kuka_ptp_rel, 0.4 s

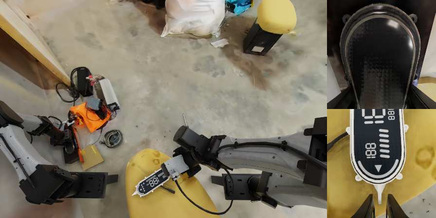R joints 60 98 27 0 -29 -55, 60 -39 391, -29 49 -82, 87 50 0, 15. L joints 52 181 103 -19 -8 26, 206 610 79, -19 -1 -98, 42 -91 -7, 51. Camera 50 2 997, 39 1 -92, 1 -100 0

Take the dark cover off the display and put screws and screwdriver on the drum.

R: PTP_REL {A1 0.00, A2 2.04, A3 -0.44, A4 2.40, A5 0.03, A6 0.00}
R: GRIP(9.3)
L: PTP_REL {A1 0.07, A2 2.12, A3 2.04, A4 0.11, A5 0.00, A6 0.06}
L: GRIP(44.9)
